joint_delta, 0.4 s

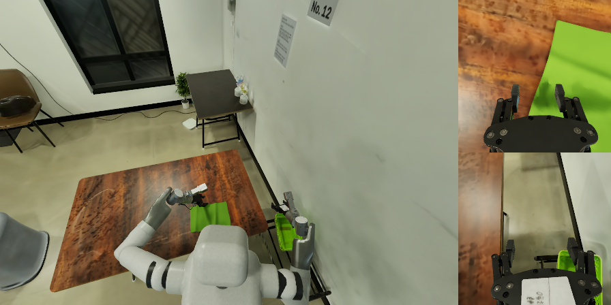R joints -7 23 18 -115 5 55 37, 467 -311 107, 77 25 -58, 29 -96 -2, 70. L joints -31 50 40 -98 -24 44 -44, 471 165 71, 36 -54 -76, -85 -52 -3, 48. Camera -108 -13 1226, 66 3 -75, 7 -100 2

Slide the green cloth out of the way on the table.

L346441637644595401320499
